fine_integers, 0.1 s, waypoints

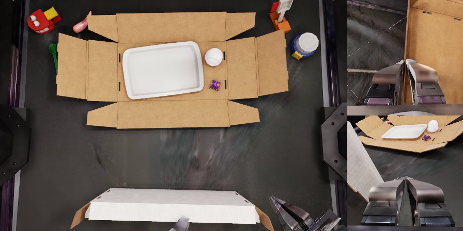R -131 -219 98, 74 59 -32, 54 -81 -23, 0. L -152 -15 184, 80 -58 -13, -21 -6 -98, 2. Camera -10 5 717, 12 0 -99, 0 -100 0
-13089,-21932,9810,-21506,-4699,-14229,0,-15188,-1454,18401,-10865,17398,-16601,237

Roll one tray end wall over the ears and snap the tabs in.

-13126,-21919,9816,-21561,-4696,-14248,0,-15191,-777,15799,-9736,16871,-16327,0
